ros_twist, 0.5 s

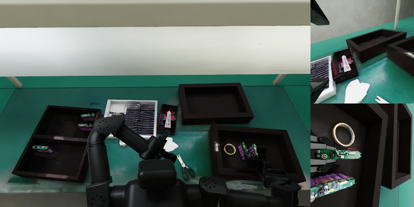R 308 -660 107, 71 6 -71, 8 -100 0, 22. L 372 -71 294, 74 -43 -52, -39 36 -85, 107. Camera -94 1 1337, 57 0 -82, -1 -100 0

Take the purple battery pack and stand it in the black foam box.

right_twist: {linear: {x: 0.002, y: 0.000, z: -0.002}, angular: {x: 0.00, y: 0.00, z: 0.00}}
right_gripper: {position: 0.010}
left_twist: {linear: {x: 0.000, y: 0.000, z: 0.000}, angular: {x: 0.00, y: 0.00, z: 0.00}}
left_gripper: {position: 0.106}
